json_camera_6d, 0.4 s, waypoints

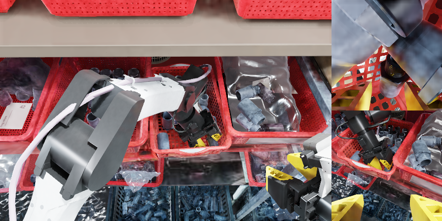R 214 102 427, -40 -38 83, 89 -38 26, 47. L 122 85 664, 55 58 60, 82 -52 -25, 34. Camera 617, 0 -58 -81
{"right": {"position": [0.214, 0.102, 0.427], "rotation": [-0.217, -0.843, -0.492, 0.890, -0.378, 0.255], "gripper": 0.047}, "left": {"position": [0.122, 0.085, 0.664], "rotation": [-0.167, -0.628, 0.760, 0.816, -0.521, -0.251], "gripper": 0.034}}

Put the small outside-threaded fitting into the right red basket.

{"right": {"position": [0.214, 0.103, 0.427], "rotation": [-0.221, -0.842, -0.492, 0.889, -0.382, 0.255], "gripper": 0.047}, "left": {"position": [0.125, 0.095, 0.673], "rotation": [-0.168, -0.644, 0.746, 0.842, -0.487, -0.231], "gripper": 0.034}}
